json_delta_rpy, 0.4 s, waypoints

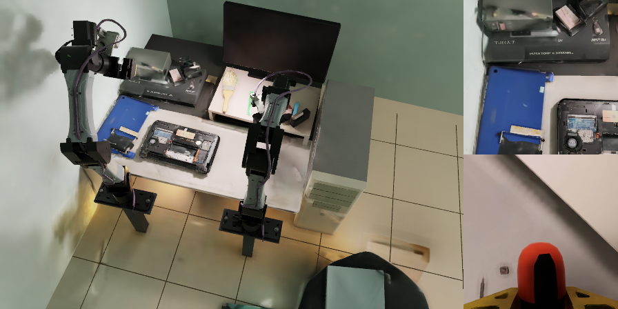R 335 -202 116, 17 22 -96, 64 -77 -6, 22. L 276 275 375, 62 -2 -78, 0 -100 2, 94. Camera -473 -274 1284, 49 12 -86, 23 -97 0

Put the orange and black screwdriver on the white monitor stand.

{"right": {"position": {"x": 8.0, "y": -1.1, "z": 14.2}, "rotation": {"roll": -1.3, "pitch": -3.0, "yaw": -0.6}, "grip": 0.00}, "left": {"position": {"x": 0.0, "y": -0.2, "z": -0.1}}}
